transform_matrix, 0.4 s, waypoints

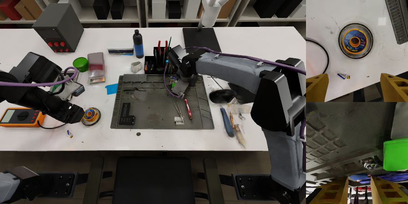R 466 -168 14, 42 -24 -87, 50 86 0, 25. L 240 303 116, 15 -6 -99, -42 -91 -1, 63. Camera 61 -3 542, 46 2 -89, 1 -100 -1
right matrix: -0.754 0.502 0.424 0.466 0.438 0.865 -0.244 -0.168 -0.490 0.002 -0.872 0.014; gripper: 0.025
left matrix: 0.897 -0.417 0.149 0.240 -0.412 -0.909 -0.062 0.303 0.162 -0.006 -0.987 0.116; gripper: 0.063

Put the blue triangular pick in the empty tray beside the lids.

right matrix: -0.788 0.493 0.370 0.452 0.421 0.869 -0.260 -0.168 -0.449 -0.049 -0.892 -0.001; gripper: 0.019
left matrix: 0.897 -0.417 0.148 0.239 -0.412 -0.909 -0.062 0.303 0.160 -0.006 -0.987 0.117
